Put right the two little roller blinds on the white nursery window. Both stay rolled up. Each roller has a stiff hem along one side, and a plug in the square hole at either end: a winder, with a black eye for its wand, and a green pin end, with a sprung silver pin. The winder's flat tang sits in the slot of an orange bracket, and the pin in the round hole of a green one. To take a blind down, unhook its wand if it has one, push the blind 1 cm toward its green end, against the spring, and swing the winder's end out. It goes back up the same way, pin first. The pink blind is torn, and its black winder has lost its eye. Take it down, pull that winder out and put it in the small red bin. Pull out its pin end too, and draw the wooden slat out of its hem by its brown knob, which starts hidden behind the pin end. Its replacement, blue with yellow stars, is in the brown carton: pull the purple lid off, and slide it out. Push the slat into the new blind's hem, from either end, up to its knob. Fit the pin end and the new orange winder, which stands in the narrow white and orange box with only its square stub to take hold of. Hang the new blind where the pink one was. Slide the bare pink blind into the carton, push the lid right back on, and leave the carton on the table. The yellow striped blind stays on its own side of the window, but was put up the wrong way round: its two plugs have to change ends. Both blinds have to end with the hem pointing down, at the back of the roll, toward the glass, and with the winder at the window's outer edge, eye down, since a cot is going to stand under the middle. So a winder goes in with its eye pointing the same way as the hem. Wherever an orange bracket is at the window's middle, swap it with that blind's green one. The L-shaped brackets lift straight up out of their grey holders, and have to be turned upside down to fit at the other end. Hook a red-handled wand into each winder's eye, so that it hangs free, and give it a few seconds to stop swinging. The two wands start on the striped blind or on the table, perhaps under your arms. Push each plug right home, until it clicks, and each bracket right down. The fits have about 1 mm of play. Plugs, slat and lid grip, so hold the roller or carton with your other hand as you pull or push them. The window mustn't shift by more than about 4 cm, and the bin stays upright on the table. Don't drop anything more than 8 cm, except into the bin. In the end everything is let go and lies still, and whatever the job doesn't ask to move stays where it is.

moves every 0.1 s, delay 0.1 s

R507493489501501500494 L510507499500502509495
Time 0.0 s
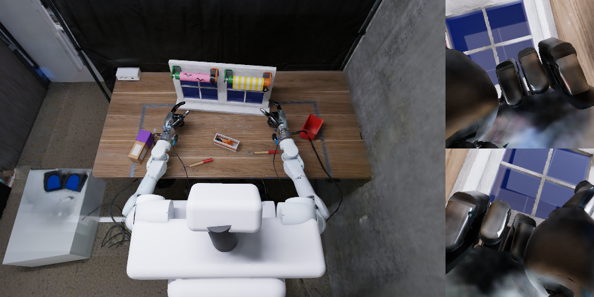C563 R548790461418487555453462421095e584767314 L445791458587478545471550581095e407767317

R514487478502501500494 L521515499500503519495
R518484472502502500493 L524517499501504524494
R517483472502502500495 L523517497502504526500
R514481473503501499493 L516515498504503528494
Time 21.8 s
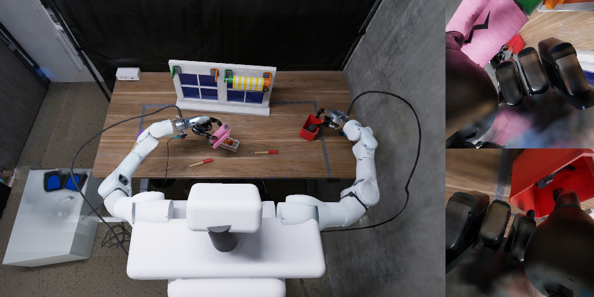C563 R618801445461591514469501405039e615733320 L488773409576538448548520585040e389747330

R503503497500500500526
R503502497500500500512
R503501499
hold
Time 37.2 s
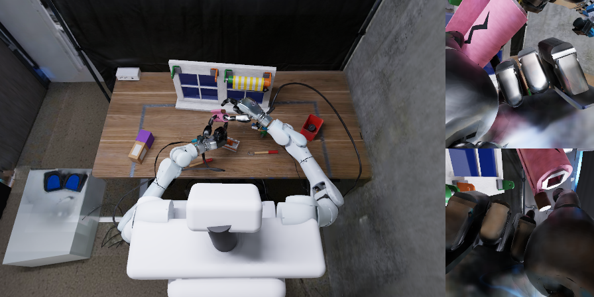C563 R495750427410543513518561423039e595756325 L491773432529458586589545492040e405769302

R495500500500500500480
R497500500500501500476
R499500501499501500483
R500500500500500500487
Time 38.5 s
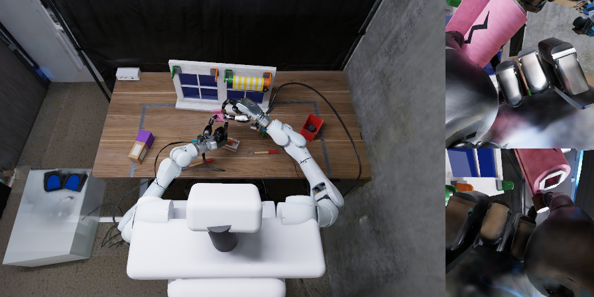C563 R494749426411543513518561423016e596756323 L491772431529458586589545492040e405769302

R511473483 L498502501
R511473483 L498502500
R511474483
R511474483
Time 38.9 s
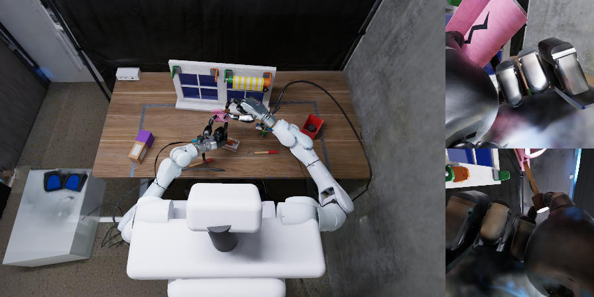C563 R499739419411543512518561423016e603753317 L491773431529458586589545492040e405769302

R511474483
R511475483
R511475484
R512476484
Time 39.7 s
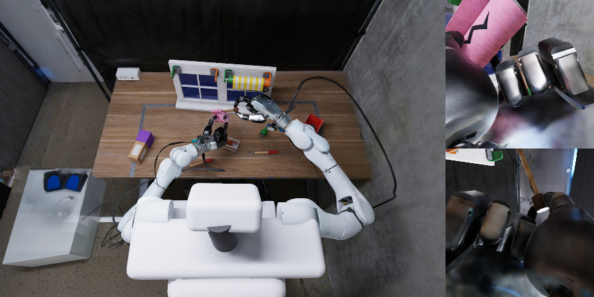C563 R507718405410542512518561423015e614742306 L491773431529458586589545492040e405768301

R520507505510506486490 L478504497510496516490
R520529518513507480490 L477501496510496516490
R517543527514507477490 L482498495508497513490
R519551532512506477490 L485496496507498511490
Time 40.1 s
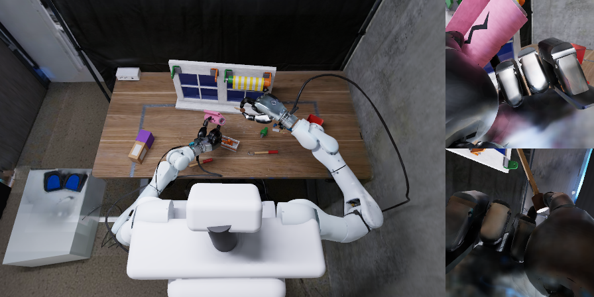C563 R514724409423558527527567431015e617737304 L483775430534455582578563503040e400766299

R519551530510505478490 L487496496506498510490
R521552529509504479490 L489496496506499509490
R522551528509503479490 L490495496506499508490
R524551527508503479490 L490495497506499508490
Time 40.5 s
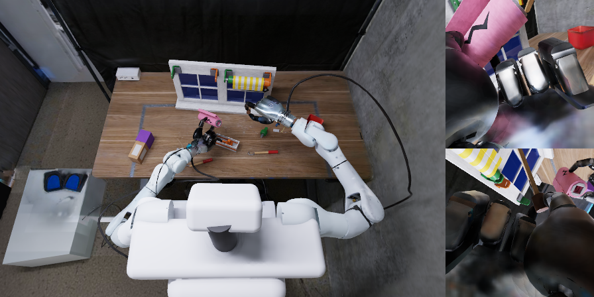C563 R522745421447574542544566439015e618735308 L477774429539453579567573511040e396763296

R526550526507503479490 L491494497506499507490
R528550524506502479490 L492494497505499507490
R530550523506501479490 L492495496505499508490
R532549522505501479490 L493494496505499508490
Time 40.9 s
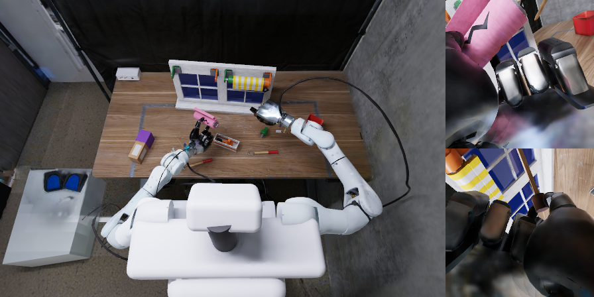C563 R533765432473581552561556444015e617734312 L473773428543452576558579518040e393761294

R534549520504501479490 L493494496505499507490
R535548519504500480490 L494493496505499507490
R537548517503500479490 L493493497506499507490
R539547516502499479490 L494492496506500508490
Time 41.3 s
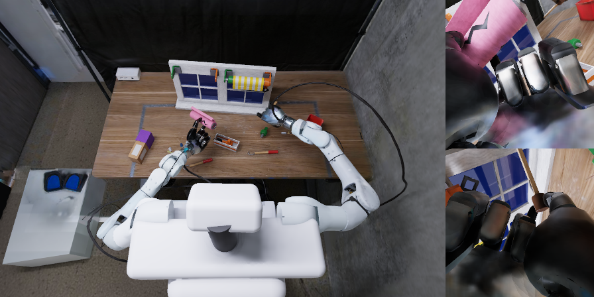C563 R548784440499581558575539447015e616735316 L470771427548451573548584525040e391759292

R540545515502499479490 L494492496506500508490
R542546513502499479490 L494491495506500509490
R541546510501498479490 L494490495507500509490
R536549507501498481490 L493487494508500510490
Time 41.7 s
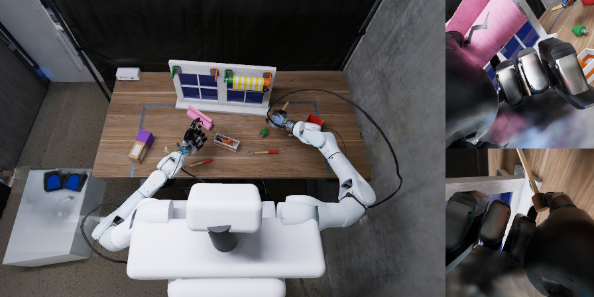C563 R565802446523576561585516449015e614736320 L467769425554452569537587532040e388756291

R531550504500497484490 L493486492509500512490
R516544500499498492490 L497490495506500507490
R506533500 L500496498
R501520500 L501498499
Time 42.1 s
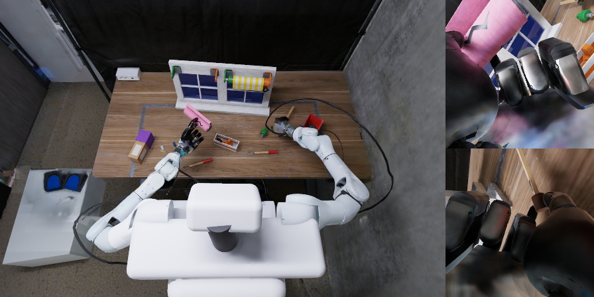C563 R574820448534570563588501452015e611739323 L464765423560452565526588540040e385753290

R502513499 L501498500
R502507500 L501498500
R501506499 L501498500
R501504499
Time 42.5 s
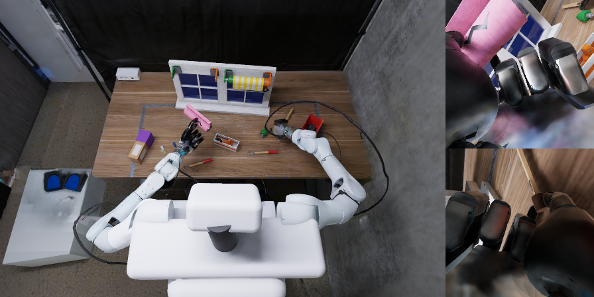C563 R574824448534570563588501452015e610741324 L464765423560452565526588540040e385753290

R502503500
R502503500500500499514
R501502499500500499505
hold
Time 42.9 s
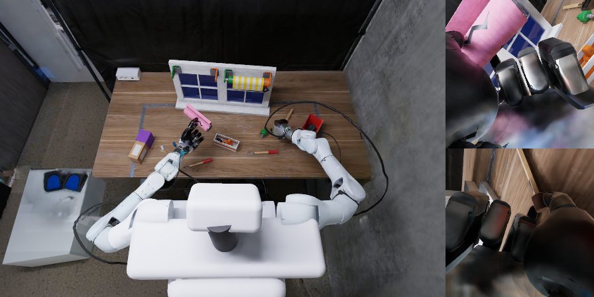C563 R574824448534570563588500452017e609741324 L464765423560452564526587541040e385753290

hold
hold
hold
hold
R501498500500500500518
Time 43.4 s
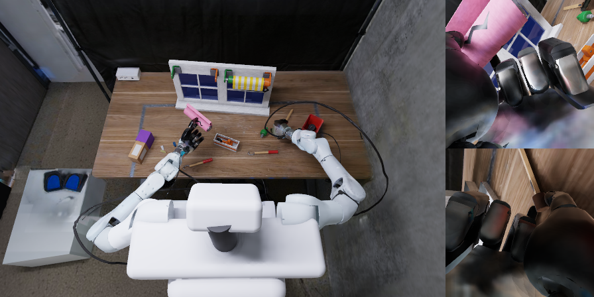C563 R574824448534570563588500452019e609741324 L465765423560452564526587541040e385753290

R502496500500500500518
R502496500500500500508
R501498500
hold
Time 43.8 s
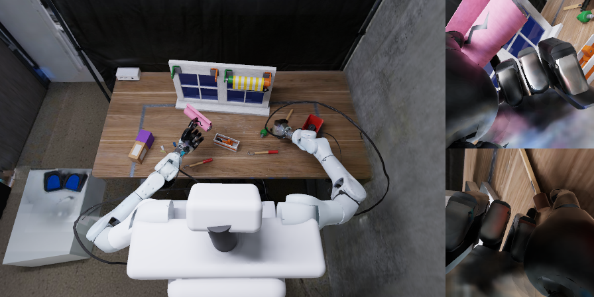C563 R575824447534570563588500452033e610741323 L465765423560452564526587541040e385753290

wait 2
R501486500
R500474500
R500465503
R499465503
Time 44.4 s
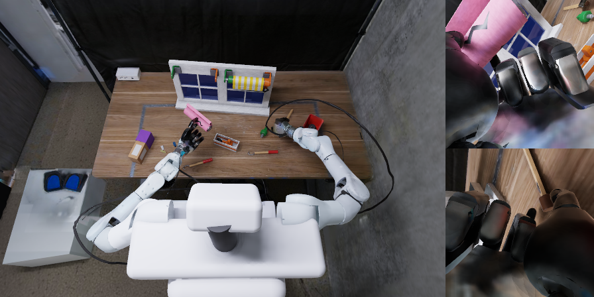C563 R575818447534571562588500452033e612738323 L465765423560452564526587541040e385753290

R499475503 L494490504506500504490
R499485502 L487481509513501507490
R500494500 L483474511518503510490
R501497501 L483472510520504512490
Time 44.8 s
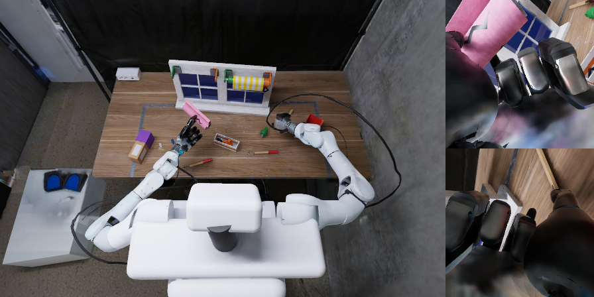C563 R575810447534570562588500452033e614735322 L463760424563449559523584549040e384752290

L491471505521506513490
L499472501521508515490
R500500501 L508477496520510516490
L512481493520512517490
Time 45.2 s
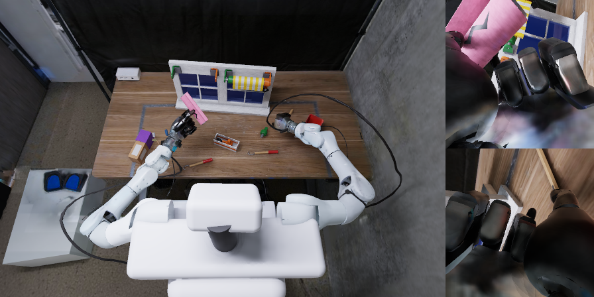C563 R575809447534570563588500452033e614735322 L462746425580448531515566573040e380747295

L517491489519513519490
L519498487519514520490
R500502500 L520509485517515522490
R500502500 L518516486516514523490
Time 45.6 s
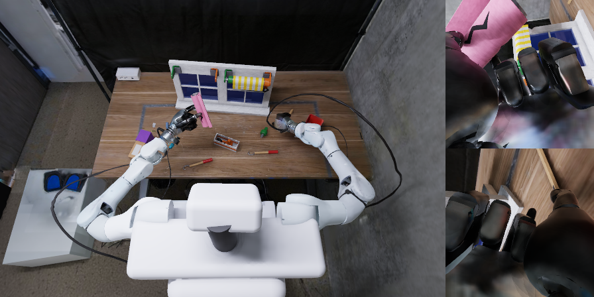C563 R575809448534570563588500452033e614735322 L471743418595469499516546587040e378743302

R499502500 L514526487514514524490
R499503500 L510532487513514525490
R500503500 L502541491511513527490
R500502500 L497545493510513528490
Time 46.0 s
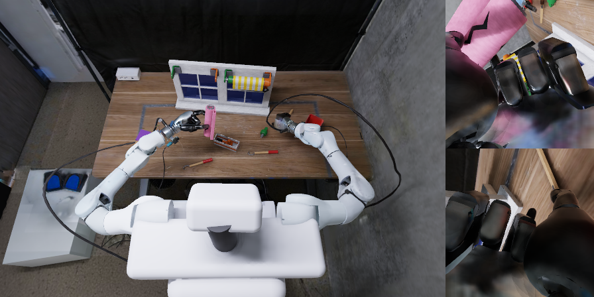C563 R575810448534570563588500452033e614735323 L477754411596508474522534592040e376739309

R500502500 L487550498509512529490
R500503500 L479552501507511529490
R500503500 L470551506505509528490
R500503500 L464549508504507528490
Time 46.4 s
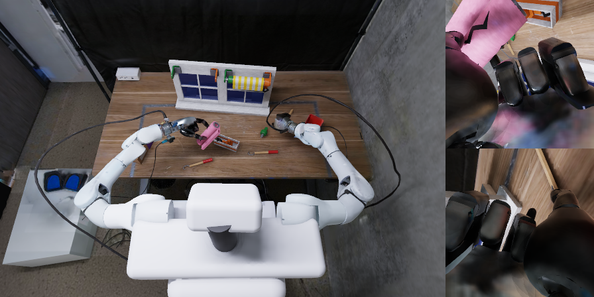C563 R575810448534570563588500452033e614735323 L472775409577550461525531591040e376735317

R500503500 L458546511503505527490
R500503499 L456542511502504526490e502497512
R500503499 L452538513501503525490
R500504499 L452533514500502524490
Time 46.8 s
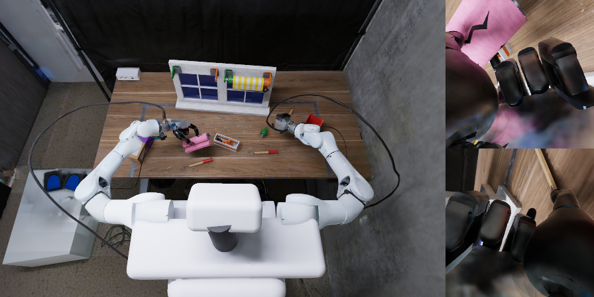C563 R575811448534570563588500452033e613736323 L455795412547578459520536591040e376733322

R500505499 L450531517500500525490
R499505499 L451530518501499526490
R499505499 L474529524503498523490
R500506499 L498528529505497520490
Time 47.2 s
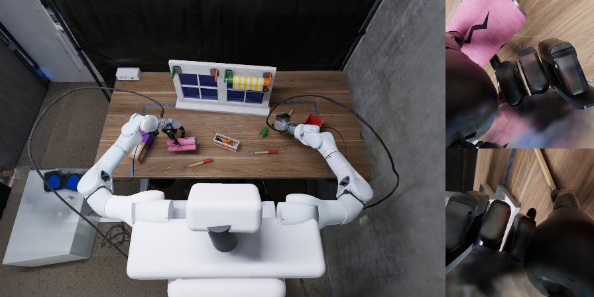C563 R575812448534570563588500452033e613736323 L435809420514591460506539592040e378732328

R500504499 L509527516503499509490
R500503498 L506527503
R500502499 L496521500
L498514499
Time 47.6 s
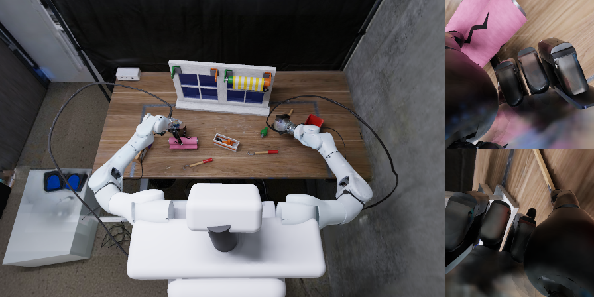C563 R575813448534570563588500452033e613736323 L436819425503593464500536593040e384737333

L499507501
L498505501
L498503501
hold
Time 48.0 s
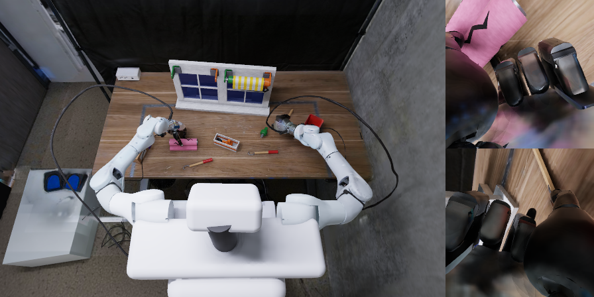C563 R575813448534570563588500452033e613736323 L436821425503593464500536593040e384738333

L499501500500499500514
hold
L499501500500499500496
L500500500500500500490
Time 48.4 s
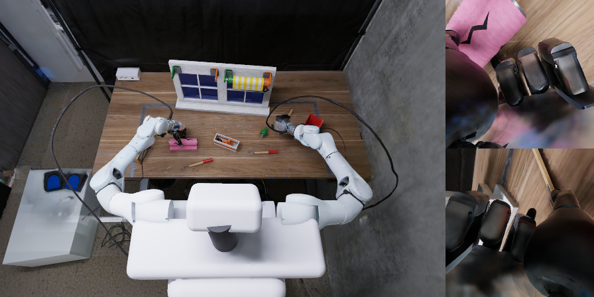C563 R575813448534570563588500452033e613736323 L436822426503593464500536593046e384739333

hold
hold
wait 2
L498500500500500500514
L497500500500500500514
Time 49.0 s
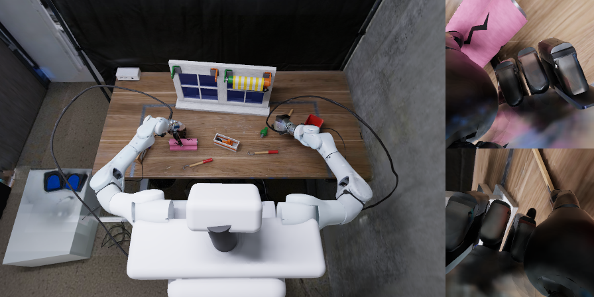C563 R575813448534570563588500452033e613736323 L436822425503593464500536593043e384739333

L497500500500500500507
L498500500
hold
hold
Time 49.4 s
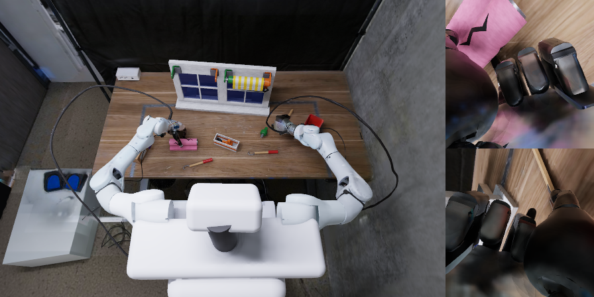C563 R575813448534570563588500452033e613736323 L435822425503593464500536593051e384738333

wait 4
L499487500
L499475500
L501467503
L502466503
L500457503500499501500
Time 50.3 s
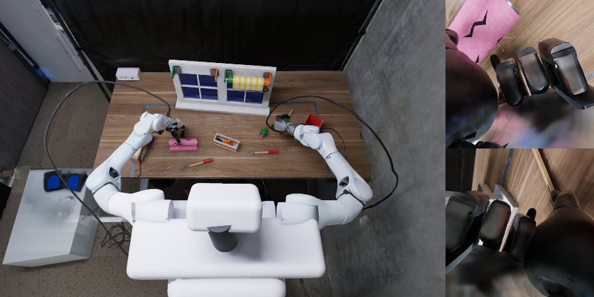C563 R575813448534570563588500452033e613736323 L435814425503593463500537593051e382736333

L499447505499498502500
L501452504492493504508
L501463500485488505508
L499487496482485507508
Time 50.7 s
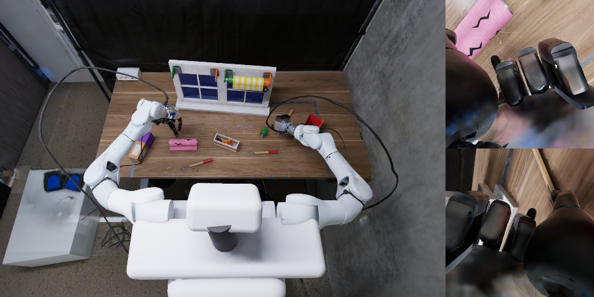C563 R575813448534570563588500452033e613736323 L434795425502589454491545589056e383730338

L493505496482484510505e518482536
L484514499485483513506e512469533
L471513505490483516505
L457509507494482519507
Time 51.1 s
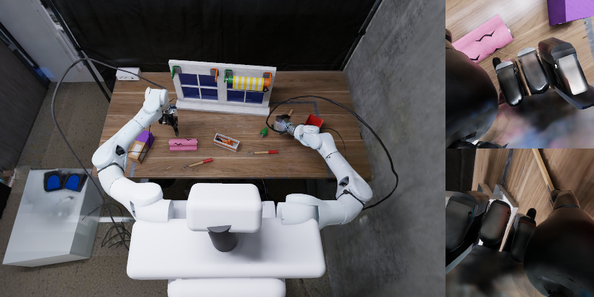C563 R575813448534570563588500452033e613736323 L429796425503578437463559572064e390722352

L447504507496481521505
L440496505498481522506
L437492503499482521505
L436491498500482521500
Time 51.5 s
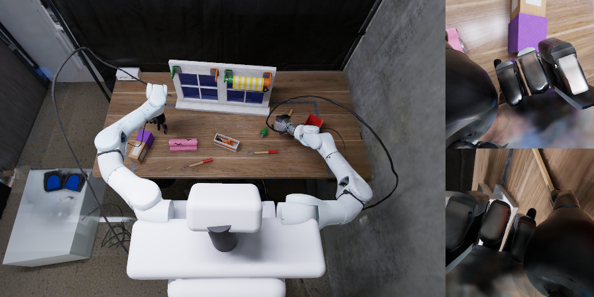C563 R575813448534570563588500452033e613736323 L408796428500576435431547555072e394710360

L436491493501482520500
L443505481499483518500
L451518471497484516500
L471527471497491510500
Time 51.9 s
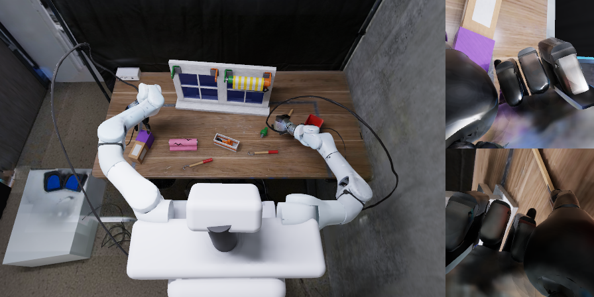C563 R575813448534570563588500452033e613736323 L385795425497576435410526535073e396704363

L486529477499498505500
L496518487
L500507495e501496502
Le503493503
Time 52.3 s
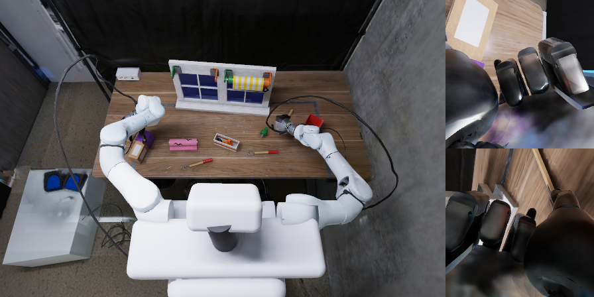C563 R575813448534570563588500452033e613736323 L379804417496574433407521530073e396708362

L498497501
L498499500
hold
hold
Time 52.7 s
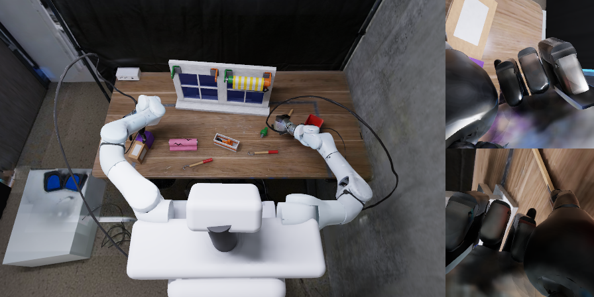C563 R575813448534570563588500452033e613736323 L379804417495575434407520530073e397707363

hold
hold
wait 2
L500507494
L500515487
